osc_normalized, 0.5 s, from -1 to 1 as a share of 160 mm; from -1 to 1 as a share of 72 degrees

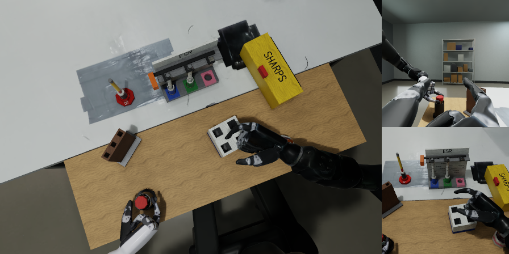R 351 11 234, -11 94 33, 99 12 0, 51, tips 4 90 179, 5 157 194, -8 97 125, -27 96 127, -46 99 126. L 293 276 85, 82 -12 -55, -15 -99 -1, 51, tips 37 89 158, 40 161 168, 38 104 105, 57 107 99, 74 111 95. Camera 339 122 841, 15 -5 -99, -30 -95 0

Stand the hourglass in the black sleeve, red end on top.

[0.000, 0.000, 0.000, 0.000, 0.000, 0.000, -0.21, 0.000, 0.000, 0.000, 0.000, 0.000, 0.000, 0.000, 0.000, 0.000, 0.000, 0.000, 0.000, 0.000, 0.000, 0.000, -0.003, -0.003, 0.001, 0.001, -0.001, -0.003, -0.26, 0.000, 0.000, 0.000, 0.000, 0.006, 0.000, 0.000, 0.000, 0.000, 0.000, 0.000, 0.000, 0.000, 0.000, 0.000]
